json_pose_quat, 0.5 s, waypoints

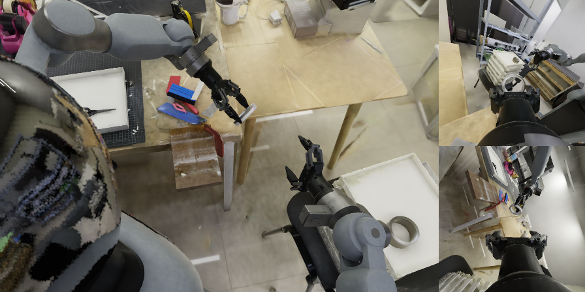R 500 -101 167, 62 71 -34, 46 2 89, 101. L 560 70 144, -11 -86 -49, -91 -11 41, 82. Camera 9 -168 950, 45 26 -86, 51 -86 0
{"right": {"position": [0.500, -0.101, 0.167], "rotation": [0.108, 0.411, 0.707, 0.566], "gripper": 0.101}, "left": {"position": [0.560, 0.070, 0.144], "rotation": [0.448, 0.710, -0.493, 0.230], "gripper": 0.082}}

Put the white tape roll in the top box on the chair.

{"right": {"position": [0.496, -0.049, 0.171], "rotation": [0.068, 0.415, 0.646, 0.637], "gripper": 0.102}, "left": {"position": [0.539, 0.036, 0.158], "rotation": [0.522, 0.666, -0.462, 0.265], "gripper": 0.041}}
